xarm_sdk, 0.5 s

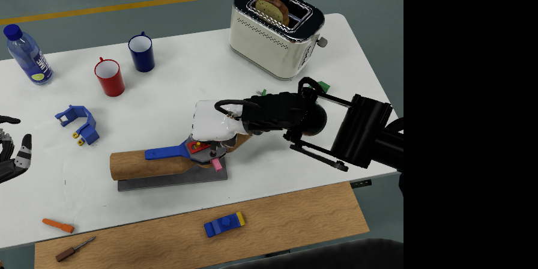R 413 -52 202, -25 8 -97, 44 90 -3, 13, tips -58 128 174, -66 167 193, -64 126 142, -82 132 131, -102 138 120. L 418 280 364, 41 -88 25, 80 48 36, 23, tips 20 125 183, 21 186 193, 28 136 142, 50 141 136, 71 145 129. Camera 98 30 867, 46 -8 -89, -17 -99 0
right.set_servo_cartesian([413.0, -51.6, 201.6, -178.0, -14.9, 153.2])
right.set_gripper_position(118)
right.move_thumb(-58.2, 128.4, 173.9)
right.move_index(-65.6, 167.2, 192.9)
right.move_middle(-63.5, 126.5, 142.2)
right.move_ring(-82.5, 131.8, 130.6)
right.move_little(-101.6, 137.5, 119.9)
left.set_servo_cartesian([418.4, 279.7, 364.1, 54.9, 63.8, -7.2])
left.set_gripper_position(215)
left.move_thumb(19.7, 125.4, 183.1)
left.move_index(21.4, 185.8, 193.1)
left.move_middle(28.3, 135.8, 142.4)
left.move_ring(49.7, 140.7, 135.6)
left.move_little(70.7, 144.9, 128.9)

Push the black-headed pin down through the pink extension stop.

right.set_servo_cartesian([413.4, -51.4, 195.7, -178.7, -14.7, 153.4])
right.set_gripper_position(0)
right.move_thumb(-58.2, 128.3, 174.0)
left.set_servo_cartesian([418.3, 281.0, 363.6, 53.7, 63.8, -8.1])
left.set_gripper_position(274)
left.move_thumb(19.7, 125.8, 183.0)
left.move_index(21.5, 185.1, 193.1)
left.move_middle(28.2, 135.8, 142.3)
left.move_ring(49.6, 140.7, 135.5)
